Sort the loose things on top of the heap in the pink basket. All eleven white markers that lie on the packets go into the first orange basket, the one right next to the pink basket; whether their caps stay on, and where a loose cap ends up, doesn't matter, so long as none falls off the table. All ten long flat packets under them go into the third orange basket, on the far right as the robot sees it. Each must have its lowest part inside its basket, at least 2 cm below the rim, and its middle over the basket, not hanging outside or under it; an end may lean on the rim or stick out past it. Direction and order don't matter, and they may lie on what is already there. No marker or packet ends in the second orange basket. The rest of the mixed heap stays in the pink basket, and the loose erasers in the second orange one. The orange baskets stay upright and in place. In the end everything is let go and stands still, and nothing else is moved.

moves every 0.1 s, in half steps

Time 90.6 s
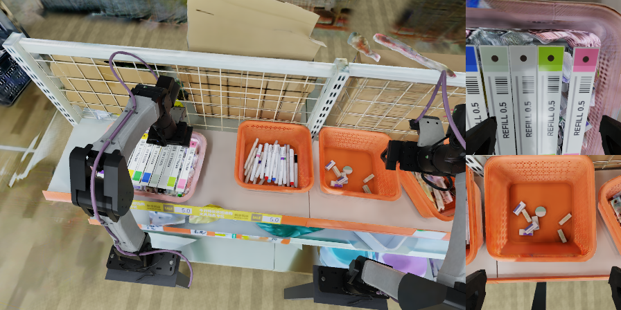C562 R611655327504588546599503487089 L459695357509600504599492486078

L418494472492510497500
L418496470492510497500
L418496468490510497500
L418494470490508497500
L420500471490508497500
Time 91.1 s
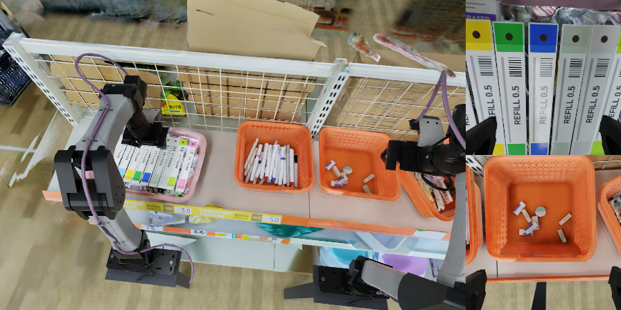C562 R611655327504588546599503487089 L441695355508600500599493487078

L428502474492510497500
L451504480494510497500
L466518482494510497500
L478528485494508497500
L480536484493506495500
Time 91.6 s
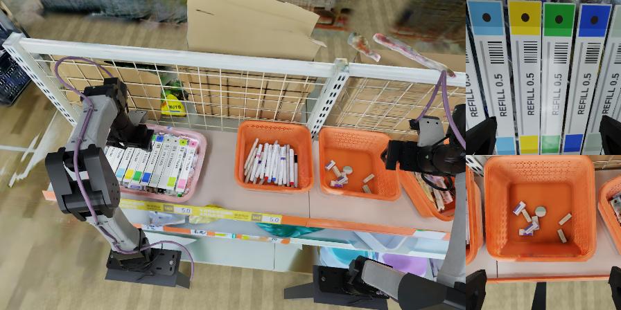C562 R611655327504588546599503487089 L431696354507600499599493485078

L482538486493506495500
L489530491496504497500
L495524493498504496500
L501520492
L501520490496504497500
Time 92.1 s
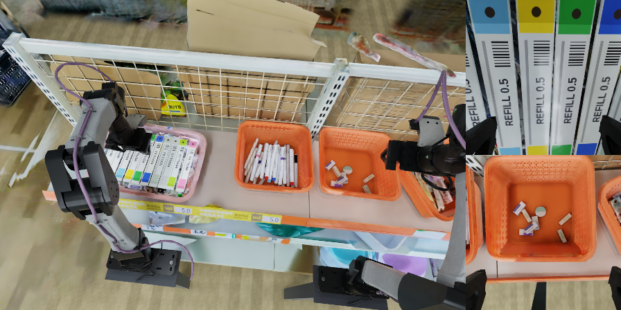C562 R611655327504588546599503487089 L429700354507600498598492484078

L501520490496502497500
L501522490496502497500
L503526488496502497500
L503528488495502495500
L501524488495502495500
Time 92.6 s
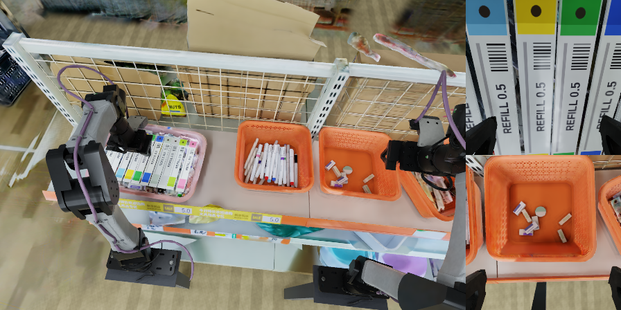C562 R611655327504588546599503487089 L429703354507600498598492484078

L501520490496502497500
L501516490
L501514488496502497500
L503514488495502495500
L502514486495502495500
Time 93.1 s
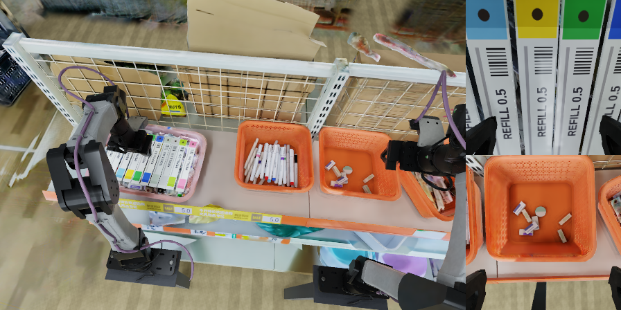C562 R611655327504588546599503487089 L429704354507600499598493483078

L502514486495502495500
L503510488496502497500
L503504496
L503504496
L503504496
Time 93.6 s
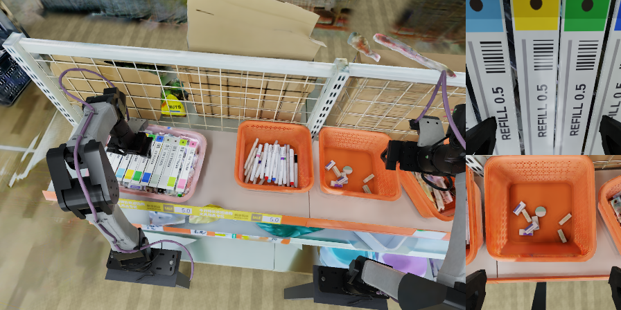C562 R611655327504588546599503487089 L428705353508600497598492482078

L503504496
L503504496
L503502496
L503502496
L503502496
L503502496
L503502496
L504504498498498498492
L503504496498498498492
L505504495498500498487
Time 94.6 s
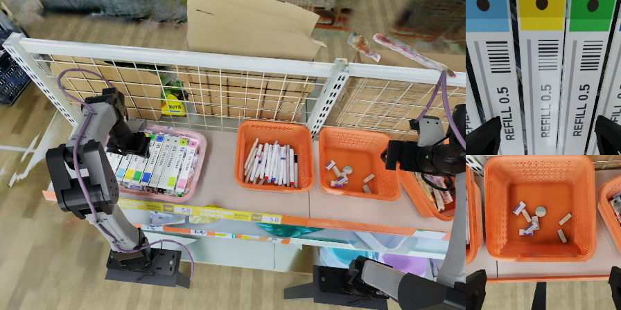C562 R611655327504588546599503487089 L428705353508600498598492483069

L507504495498500498491
L509504495498500496487
L509504495498500496491
L511504495496500497487
L513504492496500497491
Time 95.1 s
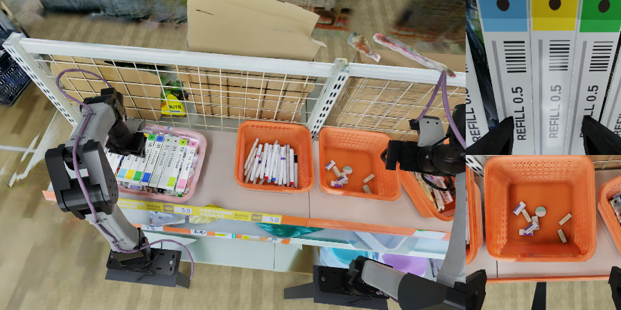C562 R611655327504588546599503487089 L427705353507600498598493484049

L513504492495500495487
L513506492496500497491
L511506493496502497487
L511506493496502497491
L511506495496502497487
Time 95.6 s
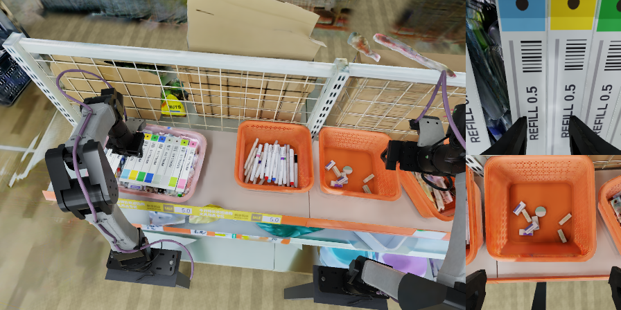C562 R611655327504588546599503487089 L427705353507600498598492484029

L511506495496500497491
L509506495496500497495
L509506495
L503478496
L498450496
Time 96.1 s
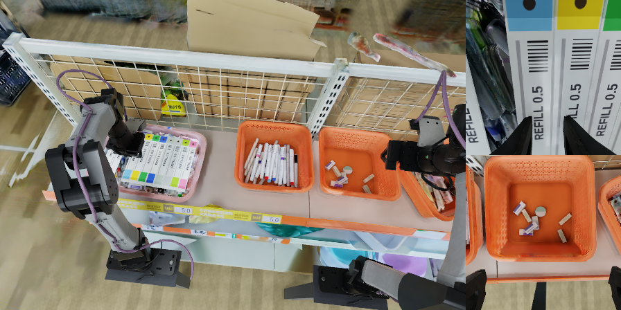C562 R611655327504588546599503487089 L428705352509600497598490484023

L470450504498500500500
L438454518503500510500
L438466520508502513500
L432474520508502517500
L432476520508504519500
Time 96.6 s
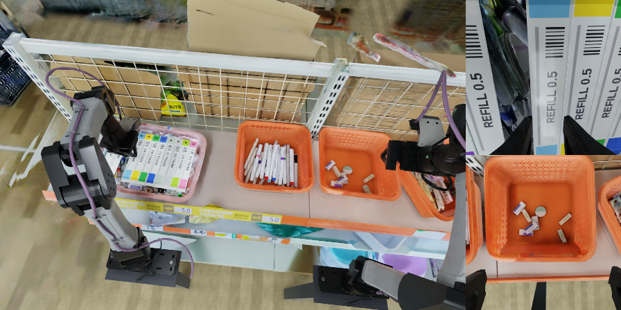C562 R611655327504588546599503487089 L424703352512599493598487484023

L427474527511504521500
L435474526511502521500
L440476523511502521540
L444478523510502519540
L445480525510502519524
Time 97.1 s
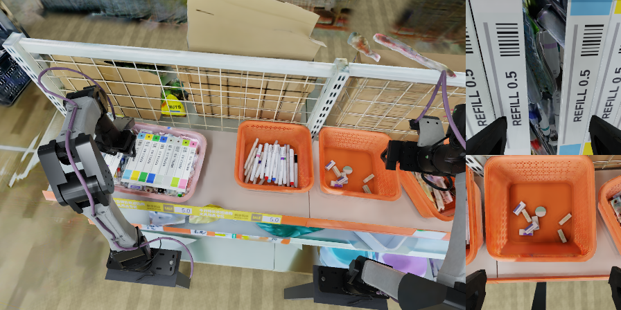C562 R611655327504588546599503487089 L418703352510599492598488484063

L443480527513502521500
L445480527513502521500
L445480529513502521500
L443480529513500521500
L449478530513500521500
